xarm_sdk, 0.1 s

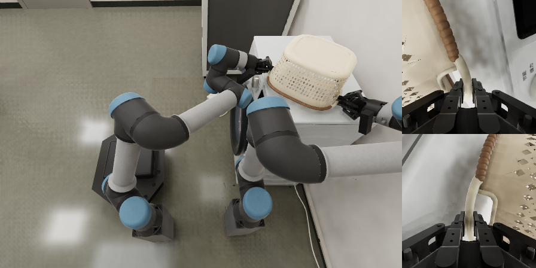R 328 -603 891, 81 37 -45, 32 36 88, 11. L 527 -374 893, 7 -92 -39, 34 39 -86, 12. Camera -167 -11 1503, 52 -3 -85, -7 -100 -1
right.set_servo_cartesian([328.4, -602.5, 890.7, 117.2, 10.0, 119.8])
right.set_gripper_position(114)
left.set_servo_cartesian([526.9, -374.4, 893.3, -114.4, 20.0, 175.4])
left.set_gripper_position(116)

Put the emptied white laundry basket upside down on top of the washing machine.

right.set_servo_cartesian([327.3, -608.4, 889.9, 117.9, 10.2, 118.3])
right.set_gripper_position(0)
left.set_servo_cartesian([536.2, -383.6, 893.3, -115.0, 20.4, 174.4])
left.set_gripper_position(0)
